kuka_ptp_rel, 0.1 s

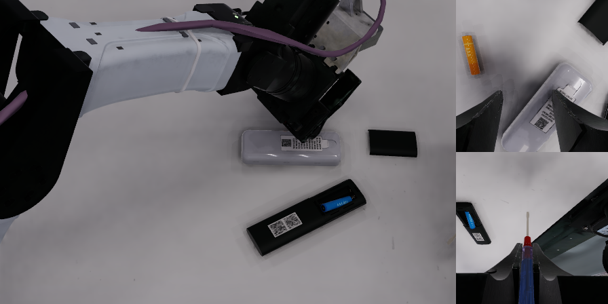R joints -5 74 58 -78 -6 58, 166 -272 125, -7 11 -99, -89 -45 1, 13. L joints -49 126 94 -20 4 6, 350 -101 39, 35 -51 -79, -83 -56 -1, 55. Camera -124 7 696, 53 -1 -85, -2 -100 0

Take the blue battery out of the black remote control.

R: GRIP(0.0)
L: PTP_REL {A1 -0.83, A2 -1.28, A3 -2.17, A4 1.14, A5 0.03, A6 -0.03}
L: GRIP(55.6)
